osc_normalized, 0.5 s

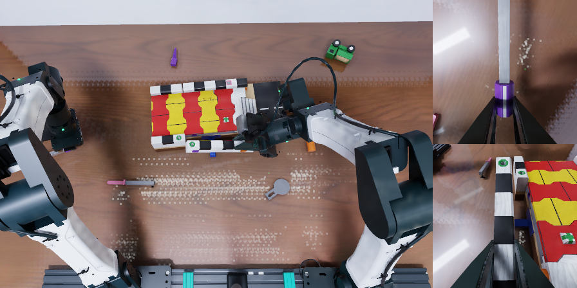R 329 -5 71, -8 86 -51, 100 9 0, 22. L 335 429 53, -12 20 -97, 92 38 -3, 19. Camera 54 30 794, 35 2 -93, 0 -100 -2

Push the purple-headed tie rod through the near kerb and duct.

[0.035, 0.004, -0.002, 0.000, 0.000, 0.000, 1.00, 0.002, 0.002, 0.000, -0.003, 0.000, 0.000, 1.00]
